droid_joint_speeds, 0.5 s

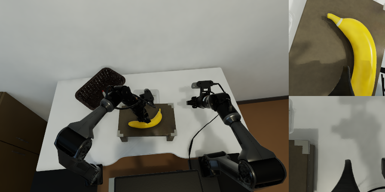R joints 7 65 -47 -1 49 8, 276 -262 201, 47 0 -88, 0 -100 0, 43. L joints -39 97 -75 -31 65 48, 228 4 182, -16 -46 -88, -93 -23 28, 60. Camera -108 25 924, 52 -2 -85, -7 -100 -2

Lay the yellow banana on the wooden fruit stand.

[0.00, 0.00, 0.00, 0.00, 0.00, 0.00, 0.56, 0.00, -0.01, 0.00, -0.01, -0.01, 0.00, 0.38]
